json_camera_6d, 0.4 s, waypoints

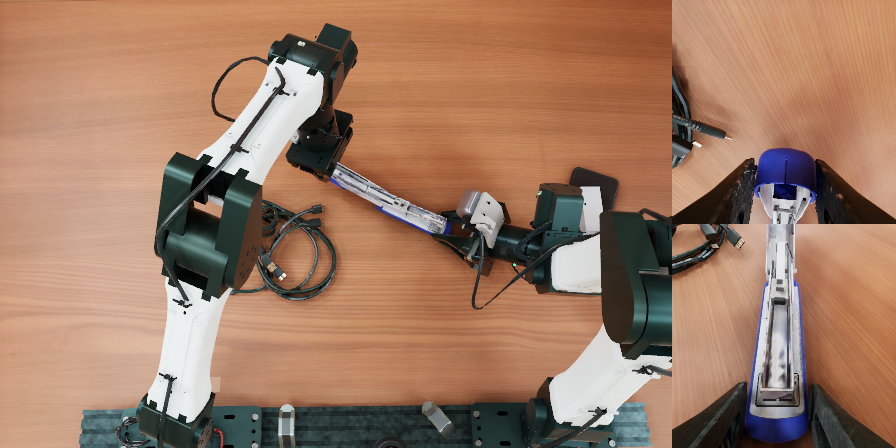R 173 5 916, -80 -23 56, 44 -85 29, 34. L -13 -91 905, 13 43 89, 41 -84 35, 31. Camera 888, -2 -32 -95
{"right": {"position": [0.173, 0.005, 0.916], "rotation": [-0.411, -0.475, -0.778, 0.442, -0.850, 0.286], "gripper": 0.034}, "left": {"position": [-0.013, -0.091, 0.905], "rotation": [-0.901, -0.328, 0.283, 0.415, -0.842, 0.346], "gripper": 0.031}}

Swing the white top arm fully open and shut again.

{"right": {"position": [0.176, 0.005, 0.919], "rotation": [-0.422, -0.485, -0.766, 0.458, -0.843, 0.281], "gripper": 0.000}, "left": {"position": [0.040, -0.088, 0.850], "rotation": [-0.889, -0.337, 0.312, 0.429, -0.850, 0.306], "gripper": 0.026}}
